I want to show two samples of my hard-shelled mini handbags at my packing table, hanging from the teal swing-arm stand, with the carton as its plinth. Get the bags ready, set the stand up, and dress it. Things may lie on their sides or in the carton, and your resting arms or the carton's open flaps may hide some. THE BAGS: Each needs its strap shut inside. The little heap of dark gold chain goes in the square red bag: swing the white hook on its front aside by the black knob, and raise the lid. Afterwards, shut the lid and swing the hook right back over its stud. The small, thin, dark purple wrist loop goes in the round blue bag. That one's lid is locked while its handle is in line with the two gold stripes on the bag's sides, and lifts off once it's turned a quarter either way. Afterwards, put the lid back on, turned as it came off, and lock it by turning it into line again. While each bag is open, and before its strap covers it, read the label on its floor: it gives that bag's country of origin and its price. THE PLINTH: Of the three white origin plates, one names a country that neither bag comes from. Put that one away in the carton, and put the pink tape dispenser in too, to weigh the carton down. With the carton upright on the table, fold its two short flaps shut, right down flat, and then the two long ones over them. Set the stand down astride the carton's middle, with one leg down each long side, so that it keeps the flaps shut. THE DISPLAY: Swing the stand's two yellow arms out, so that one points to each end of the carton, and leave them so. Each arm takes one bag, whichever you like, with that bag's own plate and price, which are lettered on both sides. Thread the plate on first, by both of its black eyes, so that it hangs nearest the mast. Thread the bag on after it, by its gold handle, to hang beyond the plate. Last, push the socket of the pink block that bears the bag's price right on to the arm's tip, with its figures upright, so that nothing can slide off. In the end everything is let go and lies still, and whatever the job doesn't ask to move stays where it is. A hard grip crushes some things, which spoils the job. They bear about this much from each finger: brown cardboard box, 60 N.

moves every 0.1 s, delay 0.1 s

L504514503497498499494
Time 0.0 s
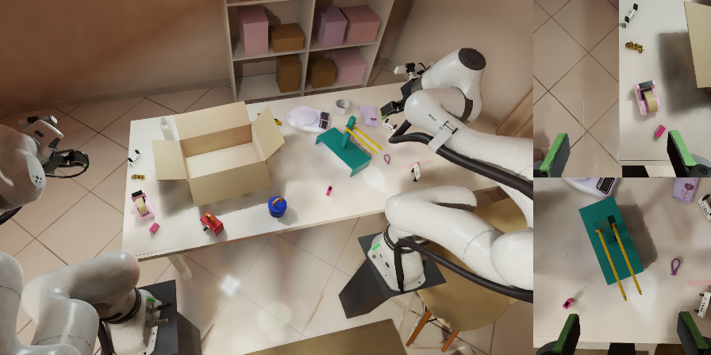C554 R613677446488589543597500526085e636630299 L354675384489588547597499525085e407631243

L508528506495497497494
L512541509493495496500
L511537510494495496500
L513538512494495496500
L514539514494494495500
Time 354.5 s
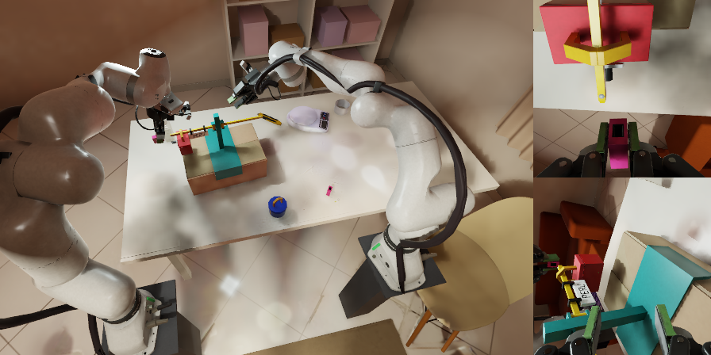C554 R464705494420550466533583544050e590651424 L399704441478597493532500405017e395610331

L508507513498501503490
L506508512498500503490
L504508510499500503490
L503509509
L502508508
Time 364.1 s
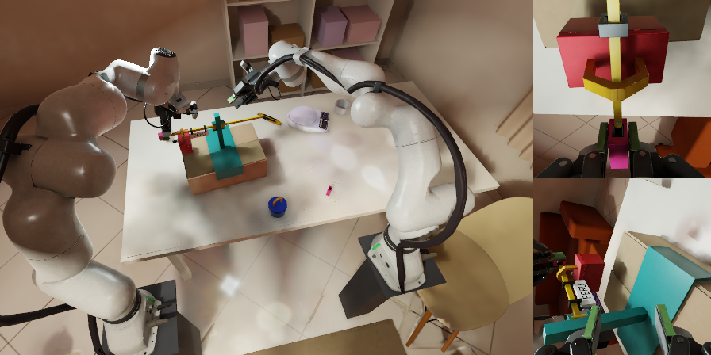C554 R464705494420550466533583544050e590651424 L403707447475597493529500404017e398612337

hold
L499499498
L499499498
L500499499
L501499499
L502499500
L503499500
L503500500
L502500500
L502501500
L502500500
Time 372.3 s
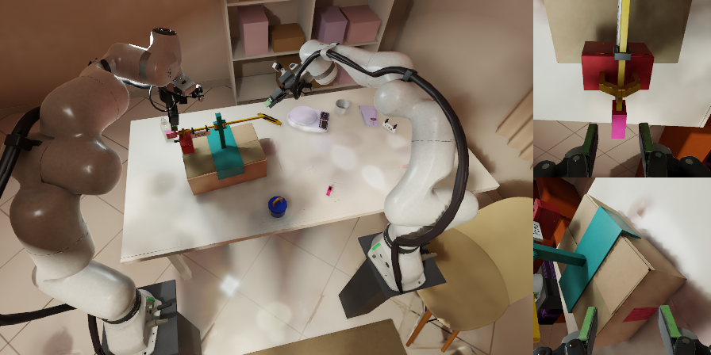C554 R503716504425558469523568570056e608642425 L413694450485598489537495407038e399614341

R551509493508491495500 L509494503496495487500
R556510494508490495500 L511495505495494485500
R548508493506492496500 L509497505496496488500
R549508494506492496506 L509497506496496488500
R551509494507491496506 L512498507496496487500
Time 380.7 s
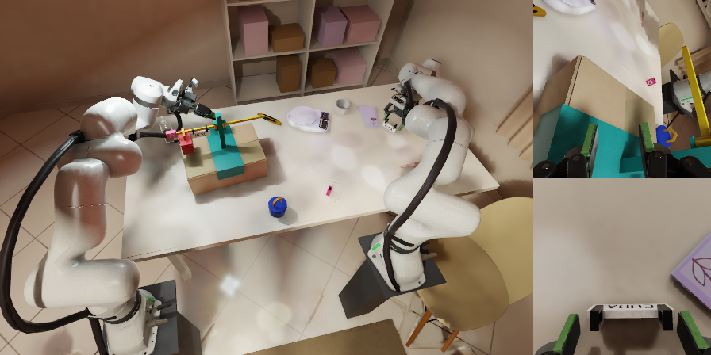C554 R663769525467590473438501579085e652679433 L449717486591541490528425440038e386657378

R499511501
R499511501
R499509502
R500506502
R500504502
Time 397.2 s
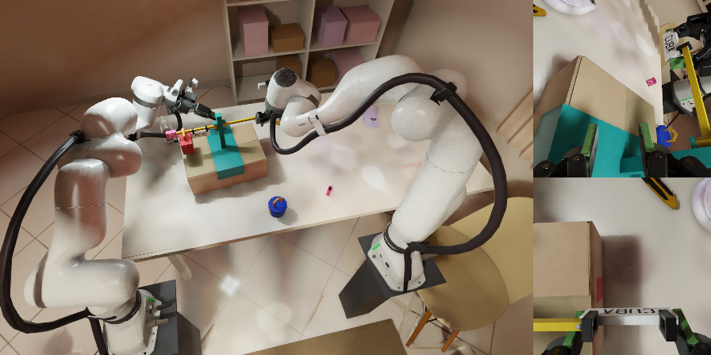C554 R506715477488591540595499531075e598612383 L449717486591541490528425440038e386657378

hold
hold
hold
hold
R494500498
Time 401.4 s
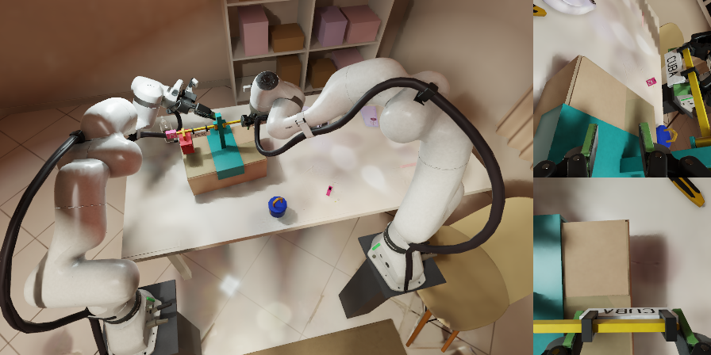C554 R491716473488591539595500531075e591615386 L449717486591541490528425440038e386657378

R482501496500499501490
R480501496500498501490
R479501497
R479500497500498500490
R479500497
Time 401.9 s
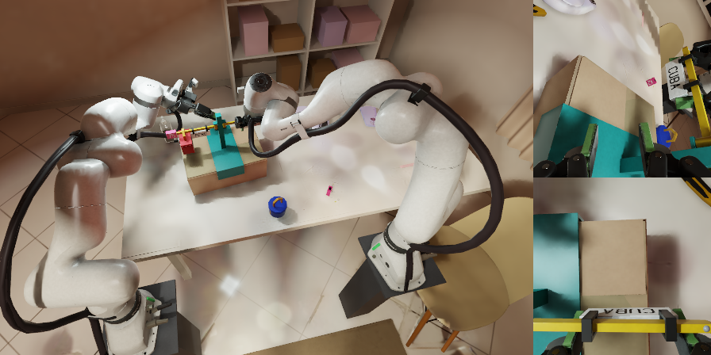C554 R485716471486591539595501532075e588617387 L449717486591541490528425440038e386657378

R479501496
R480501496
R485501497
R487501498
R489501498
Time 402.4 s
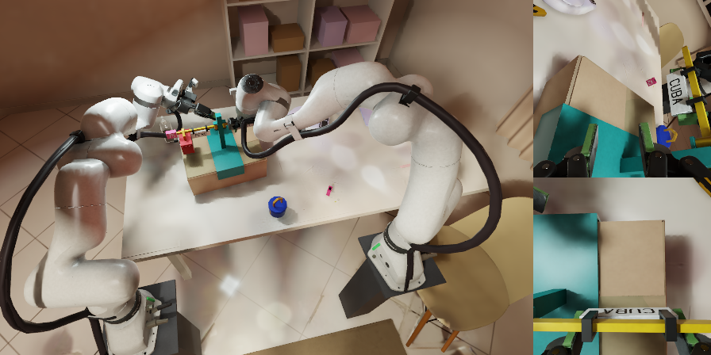C554 R478716469486591539594500533075e585619388 L449717486591541490528425440038e386657378

R489501498
R491501498
R490501498
R490501498
R492501498
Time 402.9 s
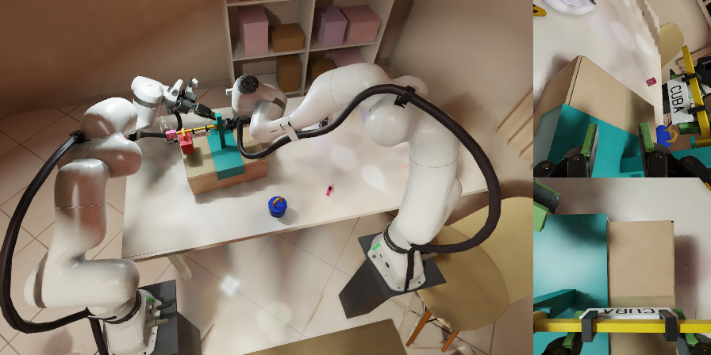C554 R475716468486591539594500533075e583621388 L449717486591541490528425440038e386657378

R495501499
R497501499
hold
hold
hold
R499501500500500500514
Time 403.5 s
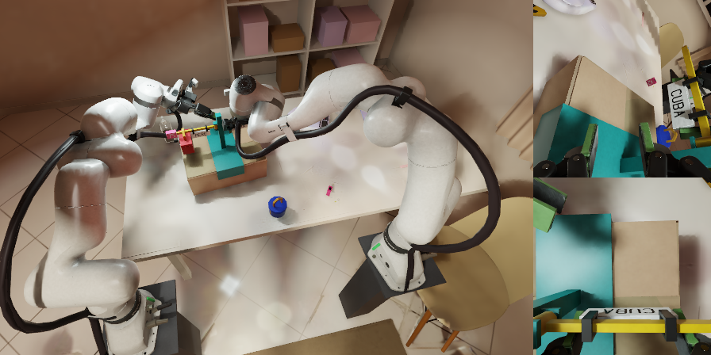C554 R473716468486591539594500533075e582621388 L449717486591541490528425440038e386657378

R499501500500500500510
R500501500500500500510
R500501500500500500506
hold
R500498501
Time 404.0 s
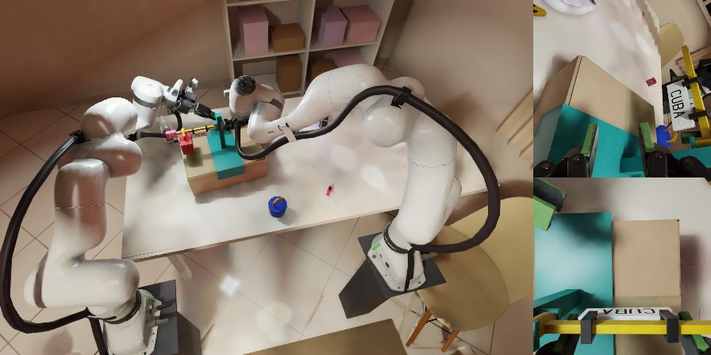C554 R473716468486591539594500533085e582621388 L449717486591541490528425440038e386657378

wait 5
R505484489
R511469479499499499500
R519476467497498498500
R526487457495497497500
R534505451492496496500
R532512459493496496500
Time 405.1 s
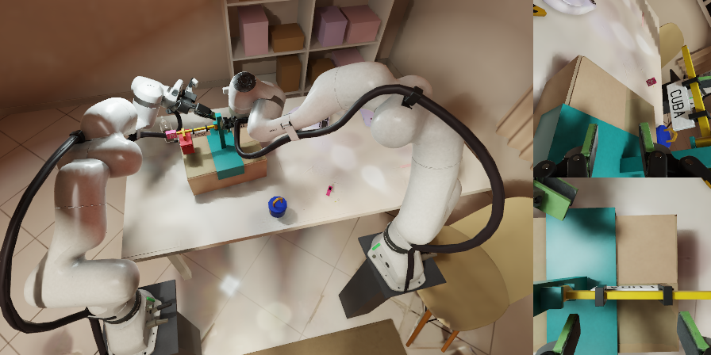C554 R474710461487592538594500534085e585618385 L449717486591541490528425440038e386657378

R533517460492496496493
R533518460492495496493
R535520456491495496493
R530516464493495497500
R531515463493495497500
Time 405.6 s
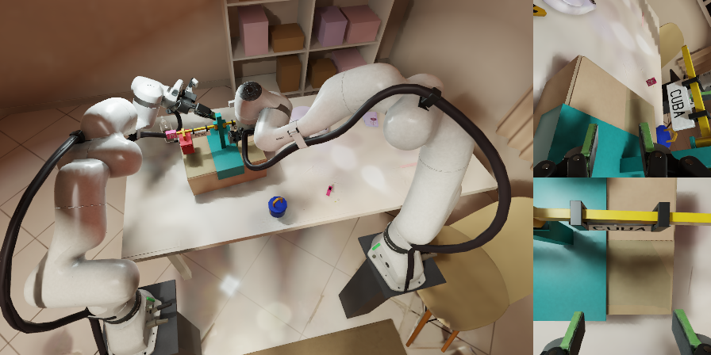C554 R482716448491595530593498536078e589614380 L449717486591541490528425440038e386657378

R532516462492495498500
R534518458491495498500
R529515465493495499500
R529515465493495499486
R530516464493495499486
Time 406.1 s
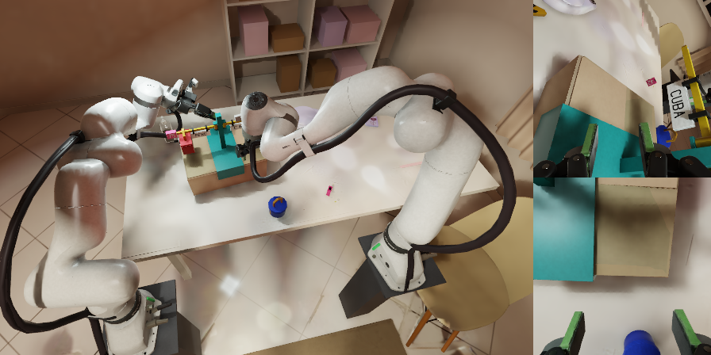C554 R490723436494597523591496540077e593612377 L449717486591541490528425440038e386657378

R532518460492495499488
R527515468494495500500
R528515467493495500500
R529516466493495500500
R531518462492495500500
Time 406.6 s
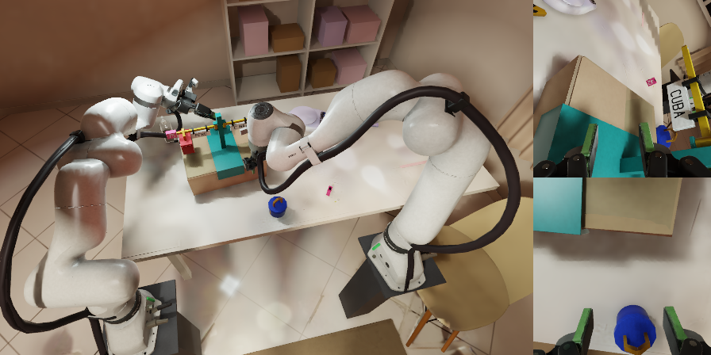C554 R497729424498599515589495544063e596610373 L449717486591541490528425440038e386657378

R526514469494496501500
R527514468494496501500
R528515467494496501500
R529516466493496501500
R527514469494496501500
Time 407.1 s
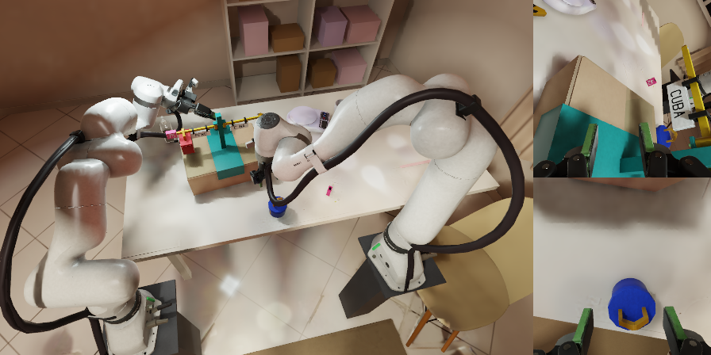C554 R504735412501600507587496548063e598608370 L449717486591541490528425440038e386657378

R522515476495497501500
R518516483497498502500
R514516488498498502500
R512515490498499503500
R509514491498499503500
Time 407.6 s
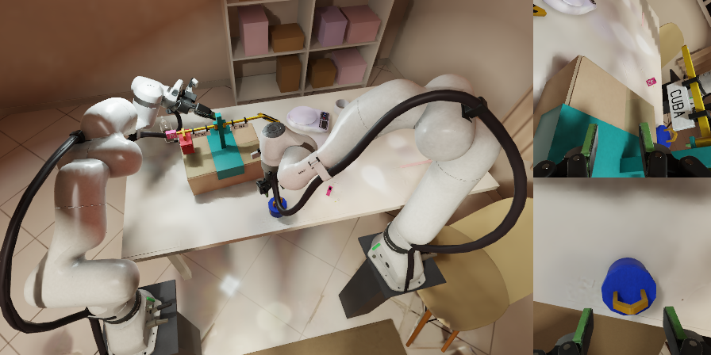C554 R510741405502600503586497551063e599608369 L449717486591541490528425440038e386657378

R508513492498499503500
R507513492497499502500
R506513492497499502500
R505514492497499502500
R504512493498499502500
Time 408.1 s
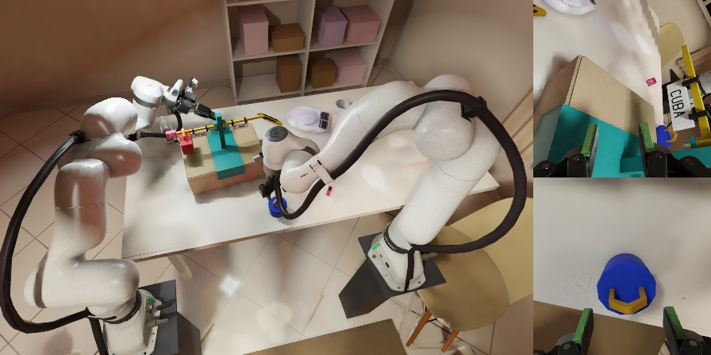C554 R512744404502600502586497551063e599608369 L449717486591541490528425440038e386657378

R503510495498499502500
R503508496498499503500
R503506497498499503500
R503506497498499503500
R503505497498499502500
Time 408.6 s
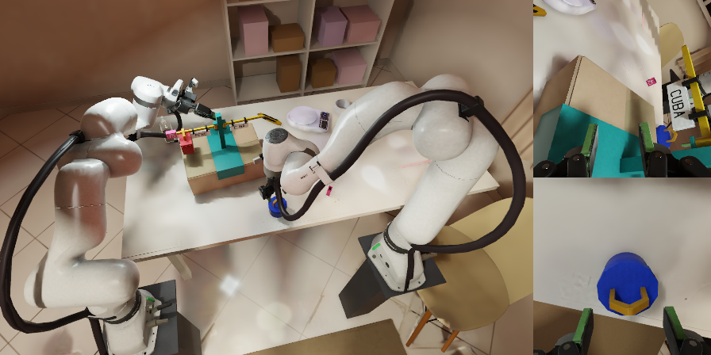C554 R512745403502600501586498552063e598608369 L449717486591541490528425440038e386657378

R503504498
R503503499
R502501500
hold
R501499502
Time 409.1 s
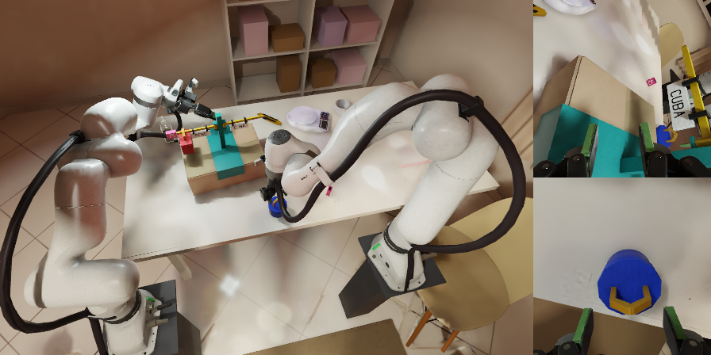C554 R512747402501600499585500552063e598608369 L449717486591541490528425440038e386657378

R501499502
R501499502
R500499502
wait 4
R500506500
R500513500
R501518500501499500500
R501518500
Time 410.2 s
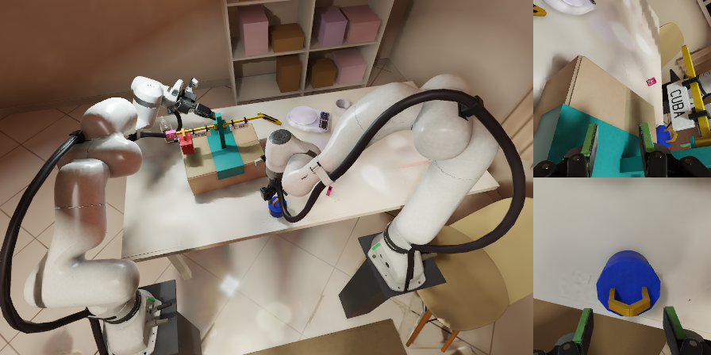C554 R512748402500600499585500552063e598608370 L449717486591541490528425440038e386657378

R501519501
R500517501
R499517501
R499516501
R499516501
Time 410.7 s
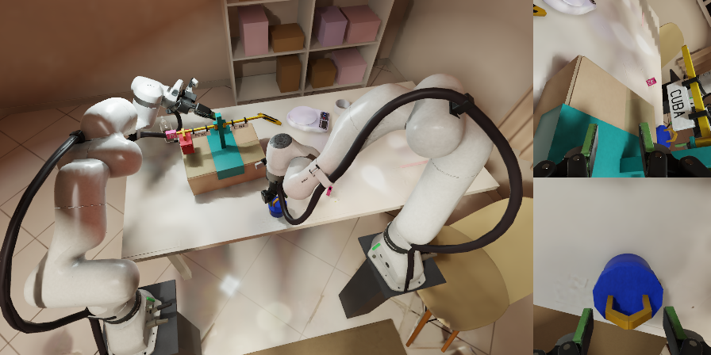C554 R513752402500600499584501554063e596609372 L449717486591541490528425440038e386657378

R499516500
R499513500
R499510500
R499507500
R499506500
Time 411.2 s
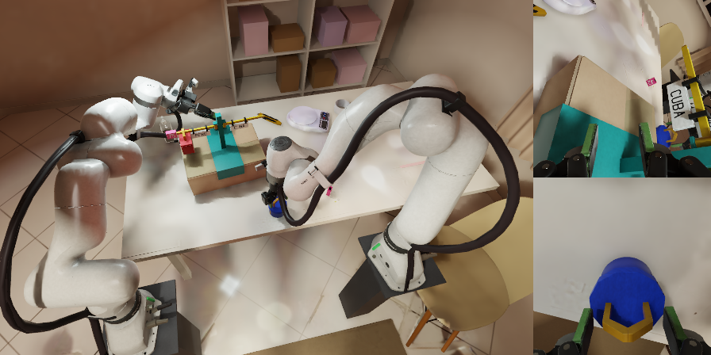C554 R513755402500600499584500554063e594611374 L449717486591541490528425440038e386657378

R498505499
R498504499
R498502499
hold
R498499500
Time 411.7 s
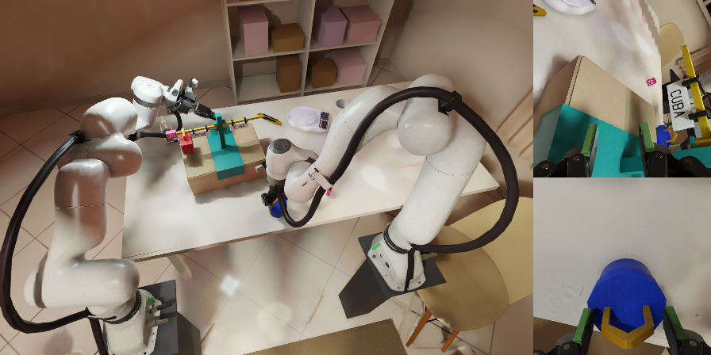C554 R513757402500600500585499553063e593611375 L449717486591541490528425440038e386657378

R499499501
R499499500
hold
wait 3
R501500500499500500460
R501500500499500500460
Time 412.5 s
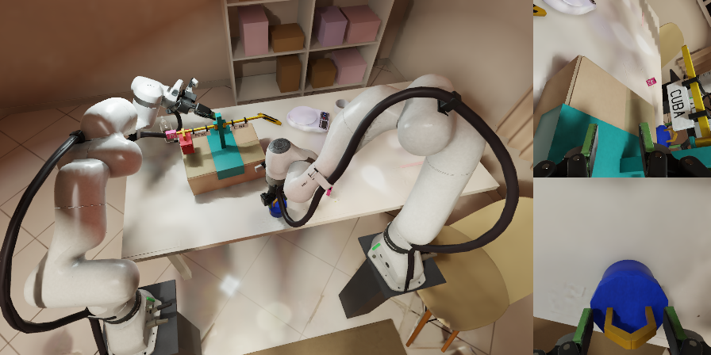C554 R512757402500600500585500553062e593611375 L449717486591541490528425440038e386657378

R501500500499500500460
R501500500499500500460
R501500500499500500460
R501500500499500500460
R501500500499500500460
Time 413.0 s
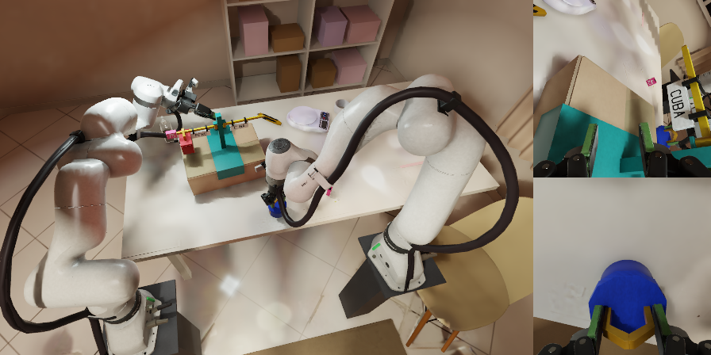C554 R512757402500600500585500553045e593611375 L449717486591541490528425440038e386657378

hold
hold
hold
hold
hold
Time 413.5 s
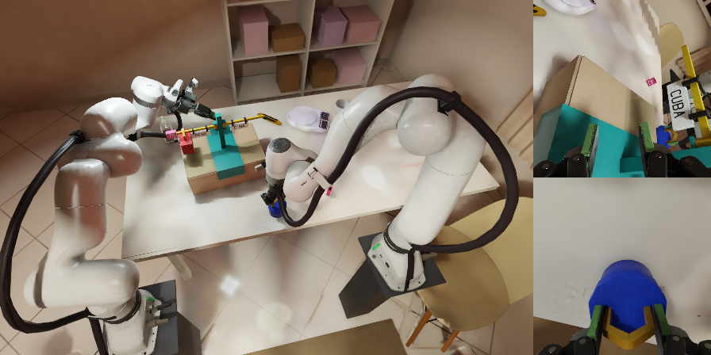C554 R512757402500600500585500552045e593611375 L449717486591541490528425440038e386657378

hold
hold
hold
R501481501500499500490
R501461503500497500490
R501446517501490500490
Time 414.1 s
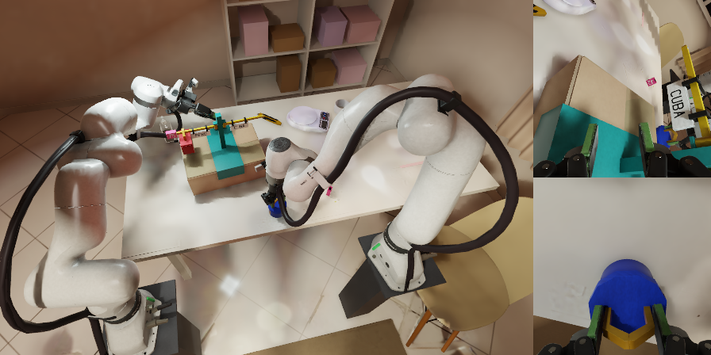C554 R513756402500600499585501553045e593611374 L449717486591541490528425440038e386657378

R501435530502484500490
R502433540502478501490
R503437544502476501490
R502442546502474501490
R502445546501474500490
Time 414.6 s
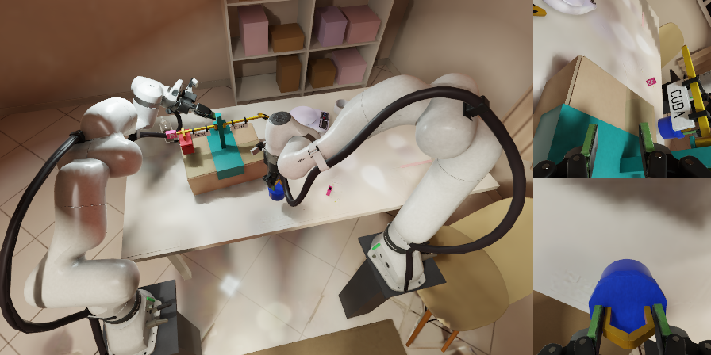C554 R512737414500600499570501571045e601607370 L449717486591541490528425440038e386657378

R500447546501473500490
R499447547501473500490
R498450548501473501490
R499454550501474501490
R498461550501475501490
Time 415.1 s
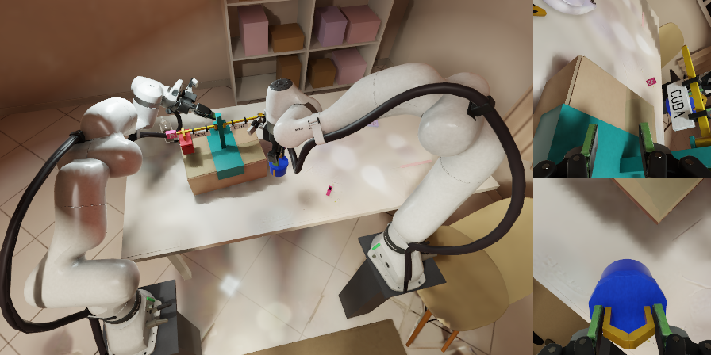C554 R513720432500600499541500591045e604607370 L449717486591541490528425440038e386657378

R497469549500477500490
R495478541500481500490
R494485542500482500490
R494489545501481500490
R494490543501483499490
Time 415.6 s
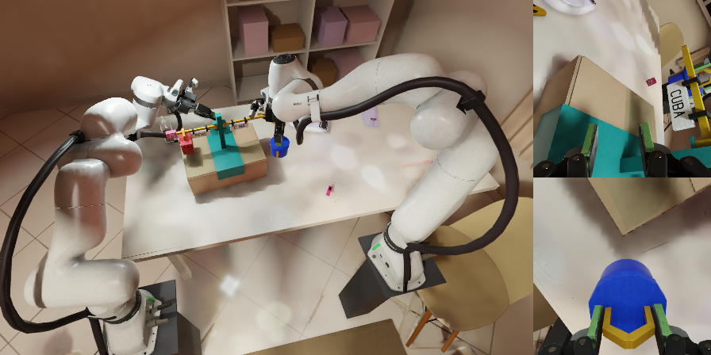C554 R514710447499600499515501599045e603608375 L449717486591541490528425440038e386657378

R495492547501482499490
R495493551502482499490
R495494550502483499490
R496495550503483498490
R496495547503484498490
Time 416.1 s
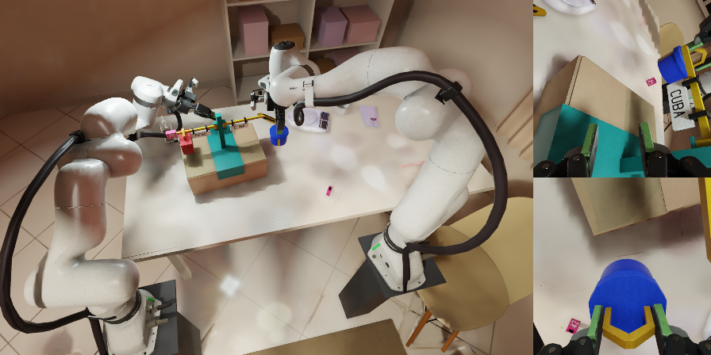C554 R514709462498600498492502600045e599611383 L449717486591541490528425440038e386657378

R495495543503485498490
R495495537503488498490
R496494529503491498490
R491494521503494498490
R488493515503495498490
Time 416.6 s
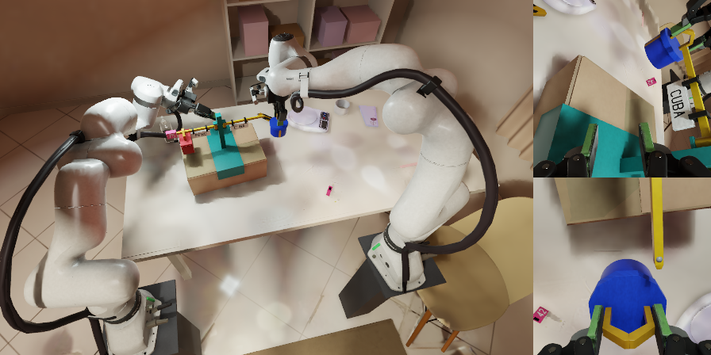C554 R514710474499600497476502597045e596616391 L449717486591541490528425440038e386657378

R486493512503496499490
R485493509503497499490
R484494508503497498490
R484494507503498498490
R484494507503498498490
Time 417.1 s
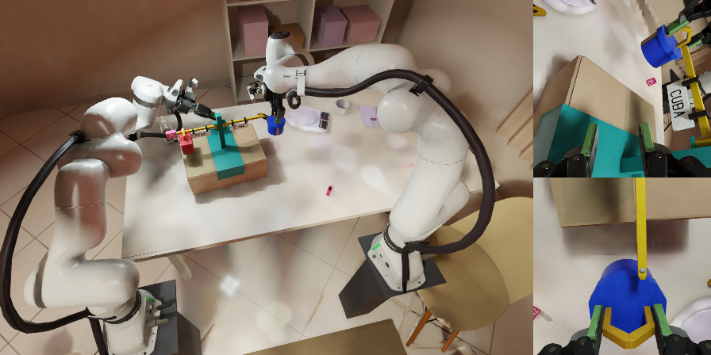C554 R511710476498600497472502596045e594618394 L449717486591541490528425440038e386657378

R487494507504498498490
R490494506504499498490
R493493505504499498490
R494493505503499498490
R495493504503500498490
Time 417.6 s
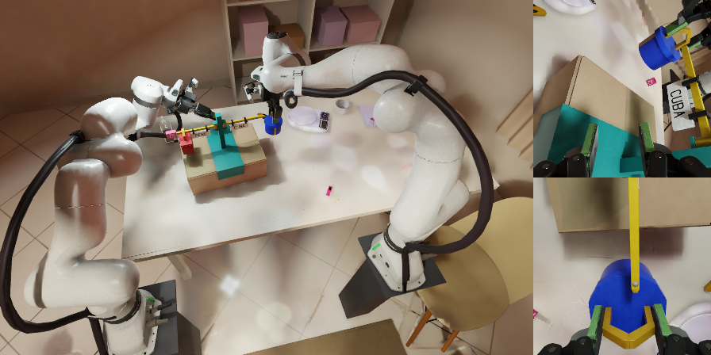C554 R508710477498600497470502595045e593619395 L449717486591541490528425440038e386657378

R495493504503500498490
R495494503503500498490
R496496502
R498499502
hold
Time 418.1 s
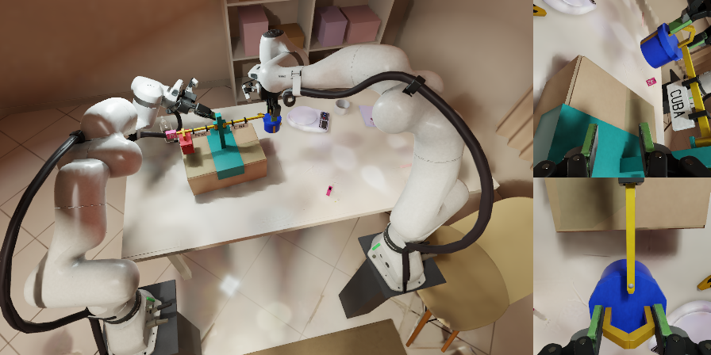C554 R507708478500600499469501595045e592620395 L449717486591541490528425440038e386657378

R502501502
R502501501
hold
hold
hold
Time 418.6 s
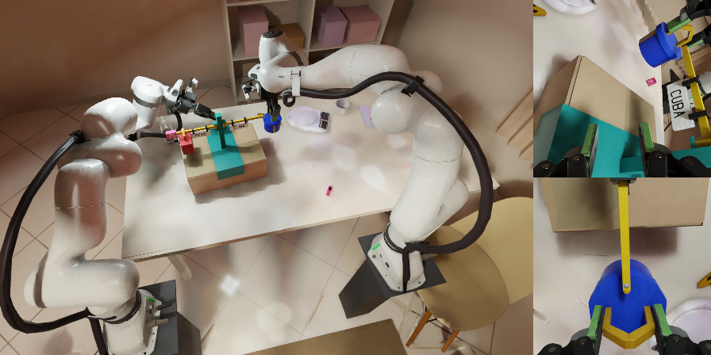C554 R507708478501600500470500595045e591620396 L449717486591541490528425440038e386657378

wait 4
R493499498
R486498496501500498490
R478498493
R473500493
R470502493
R472503496
R479503499
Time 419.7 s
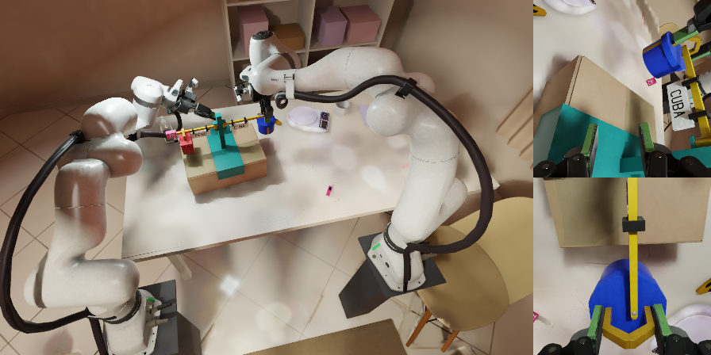C554 R499707475502600501470500595045e588622396 L449717486591541490528425440038e386657378

R482502500
R484502500
R485501500
R486503499
R487504499
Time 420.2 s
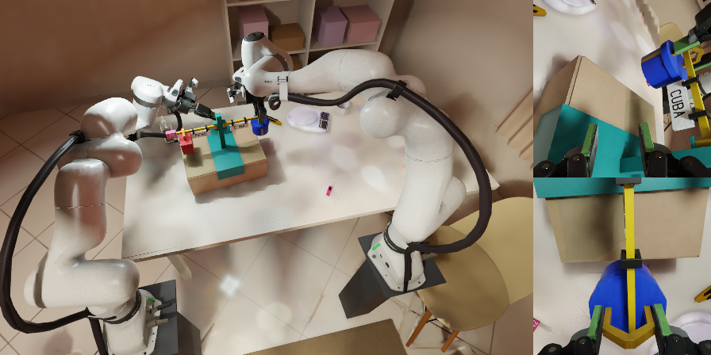C554 R494708473502600501470500595045e584625397 L449717486591541490528425440038e386657378

R490505500
R493507501
R496509502
R497508502
R497506502
